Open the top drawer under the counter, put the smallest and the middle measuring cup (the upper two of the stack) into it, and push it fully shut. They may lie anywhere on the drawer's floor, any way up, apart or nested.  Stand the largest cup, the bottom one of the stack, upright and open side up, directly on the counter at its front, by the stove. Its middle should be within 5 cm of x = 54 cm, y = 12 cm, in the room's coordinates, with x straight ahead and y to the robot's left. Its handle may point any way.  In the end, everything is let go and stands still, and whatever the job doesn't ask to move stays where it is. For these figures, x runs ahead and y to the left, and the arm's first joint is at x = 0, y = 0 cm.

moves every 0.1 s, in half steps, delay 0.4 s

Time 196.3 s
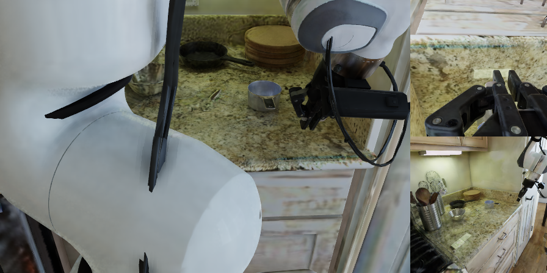C535 R554609416485593533401488488018e500476329

R493518570482506493500
R492524577480506493500
R493526581479506492500
R492526593476508491500
R494524579482506493500
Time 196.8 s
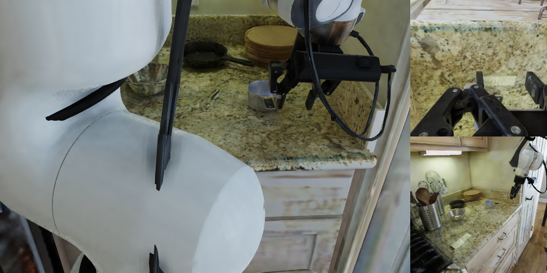C535 R549604425490597524401492493055e498476331

R493526581482506493500
R497526575482506493500
R498526572481506491500
R501524563485506491500
R501524554485506491500
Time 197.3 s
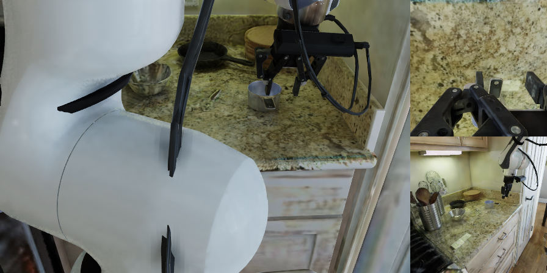C535 R544605440494599513400494495055e501480342

R506524543488504492500
R508522538488504492500
R508520534490504491500
R508520529490504491500
R508520523492504491500
